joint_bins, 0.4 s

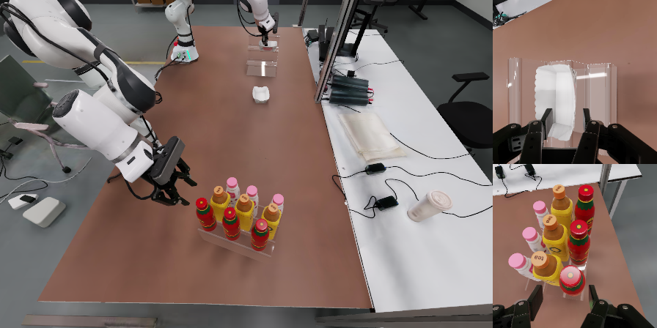R joints -16 -22 -38 -131 13 135 -53, 355 -945 367, 53 -7 -85, -14 -99 -1, 62. L joints -24 22 -9 -96 34 110 -39, 614 302 247, 21 44 -87, -7 -88 -46, 39. Camera 534 -1246 930, -2 59 -80, 100 4 0

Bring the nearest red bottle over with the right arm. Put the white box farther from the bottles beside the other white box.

128 128 128 128 128 128 128 184 127 128 129 128 127 128 128 118
